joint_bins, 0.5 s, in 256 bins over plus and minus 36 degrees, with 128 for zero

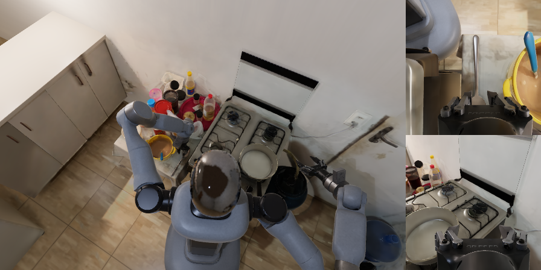R joints -154 48 115 122 62 -24 -44, 299 -457 393, 76 31 -57, 37 -93 0, 78. L joints 146 65 -63 -93 31 -38 31, 402 190 76, -12 10 -99, 41 91 4, 30. Camera -184 29 1475, 47 2 -88, 8 -100 2

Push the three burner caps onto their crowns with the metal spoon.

128 128 128 128 128 128 128 198 130 150 139 144 110 124 124 64
